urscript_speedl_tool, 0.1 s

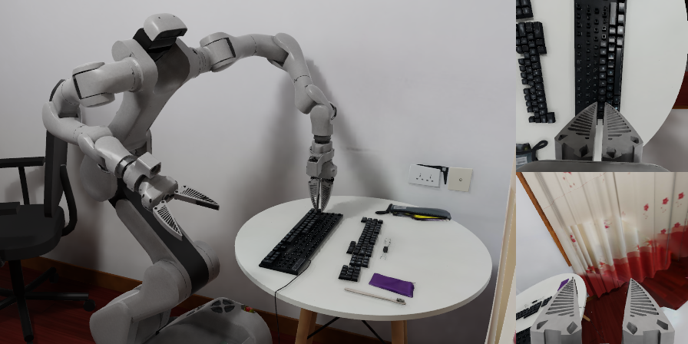R -148 598 1286, 77 35 -54, -63 28 -72, 119. L 215 793 1815, 1 100 0, -91 1 42, 13. Base. Camera 842, 0 34 94, 100 0 0

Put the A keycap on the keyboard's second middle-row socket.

speedl(in_tool([0.000, 0.000, 0.000, 0.00, 0.00, 0.00]), a=5) # right
rq_move(2) # right
speedl(in_tool([-0.006, 0.054, 0.036, -0.12, -0.01, -0.01]), a=5) # left
rq_move(235) # left
set_base([0.000, 0.000, 0.00])
